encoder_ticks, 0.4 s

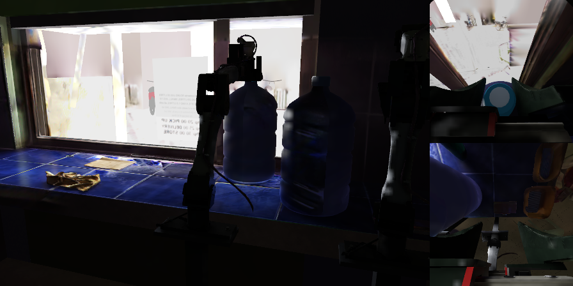R joints -11 85 111 -87 -5 -10, 275 -294 327, 49 -1 -87, 0 -100 1, 87. L joints 1 119 128 -6 14 -1, 622 223 439, 97 -22 6, -22 -98 0, 65. Camera -852 -73 475, 93 30 -22, 31 -95 0
1928,3015,3313,1057,1997,1937,87,2062,3403,3505,1983,2207,2040,65

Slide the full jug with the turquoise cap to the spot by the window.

1928,3015,3313,1057,1997,1937,87,2105,3371,3364,2200,2399,1963,65
